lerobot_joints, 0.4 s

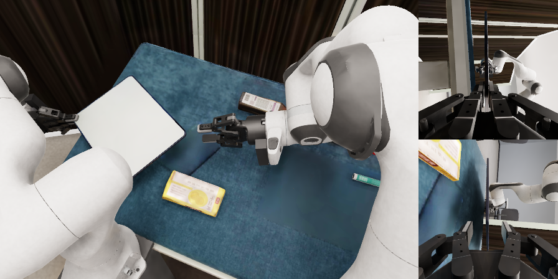R joints 24 31 -1 -132 91 103 63, 350 136 99, -30 93 -22, -7 21 98, 43. L joints 63 79 9 -74 -52 52 29, 305 545 9, 29 -93 23, -7 22 97, 6. Camera -74 -31 874, 46 17 -87, 35 -94 0
{"right_j1.pos": 23.6, "right_j2.pos": 30.8, "right_j3.pos": -1.5, "right_j4.pos": -132.0, "right_j5.pos": 90.8, "right_j6.pos": 102.6, "right_j7.pos": 62.5, "right_grip.pos": 50, "left_j1.pos": 63.2, "left_j2.pos": 78.7, "left_j3.pos": 8.7, "left_j4.pos": -74.4, "left_j5.pos": -51.9, "left_j6.pos": 51.8, "left_j7.pos": 29.1, "left_grip.pos": 7}

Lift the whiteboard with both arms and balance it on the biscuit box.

{"right_j1.pos": 25.5, "right_j2.pos": 32.2, "right_j3.pos": 0.8, "right_j4.pos": -130.8, "right_j5.pos": 94.2, "right_j6.pos": 105.0, "right_j7.pos": 62.2, "right_grip.pos": 51, "left_j1.pos": 63.2, "left_j2.pos": 78.7, "left_j3.pos": 8.7, "left_j4.pos": -74.4, "left_j5.pos": -51.9, "left_j6.pos": 51.8, "left_j7.pos": 29.1, "left_grip.pos": 0}
